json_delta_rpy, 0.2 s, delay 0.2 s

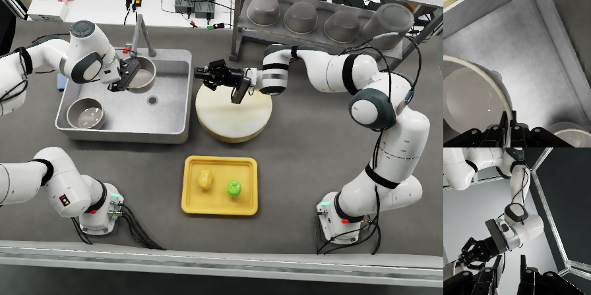R 417 101 383, -17 91 38, 33 -31 89, 26. L 426 412 257, 9 -2 -100, -90 42 -9, 8. Camera -190 7 1220, 35 0 -94, 4 -100 1

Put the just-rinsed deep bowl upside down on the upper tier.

{"right": {"position": {"x": -0.9, "y": 1.3, "z": -0.3}, "rotation": {"roll": 0.1, "pitch": 0.0, "yaw": 0.5}, "grip": 0.67}, "left": {"position": {"x": -18.1, "y": -20.1, "z": -3.3}, "rotation": {"roll": 5.8, "pitch": -4.4, "yaw": -2.9}, "grip": 0.00}}
